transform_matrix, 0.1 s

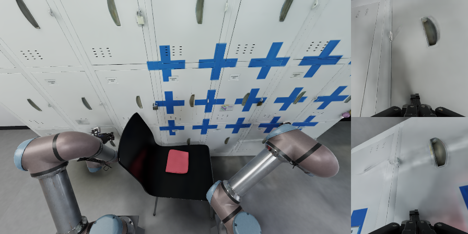R 631 -870 51, 70 -33 -63, 42 91 0, 0. L 627 524 64, 82 -9 -56, 18 98 11, 0. Camera -51 -15 982, 68 1 -73, -1 -100 -2
right matrix: -0.569 0.423 0.705 0.631 0.265 0.906 -0.330 -0.870 -0.779 -0.001 -0.628 0.051; gripper: 0.000
left matrix: -0.537 0.181 0.824 0.627 0.188 0.978 -0.092 0.524 -0.823 0.106 -0.559 0.064; gripper: 0.000

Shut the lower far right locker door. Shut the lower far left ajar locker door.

right matrix: -0.570 0.422 0.706 0.636 0.264 0.907 -0.329 -0.869 -0.778 -0.001 -0.628 0.051
left matrix: -0.535 0.181 0.825 0.627 0.189 0.978 -0.092 0.524 -0.823 0.106 -0.557 0.064
